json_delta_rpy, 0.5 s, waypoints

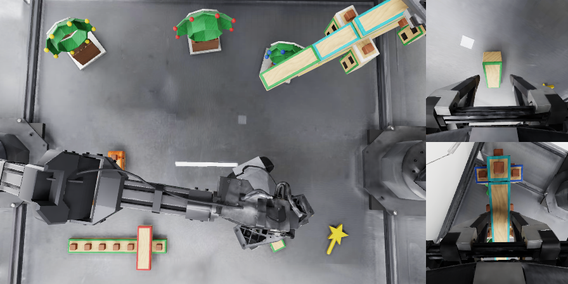R 249 -300 291, 19 -36 -91, -89 -46 0, 31. L -124 -145 45, -23 -14 -96, 45 -89 2, 52. Camera -7 -11 712, 9 -1 -100, 2 -100 1

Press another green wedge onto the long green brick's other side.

{"right": {"position": {"x": 0.2, "y": -0.3, "z": 0.1}, "rotation": {"roll": 0.0, "pitch": 0.0, "yaw": 0.1}, "grip": 0.00}, "left": {"position": {"x": 0.2, "y": 4.3, "z": -20.2}, "rotation": {"roll": 2.0, "pitch": -0.5, "yaw": 0.3}, "grip": 0.85}}
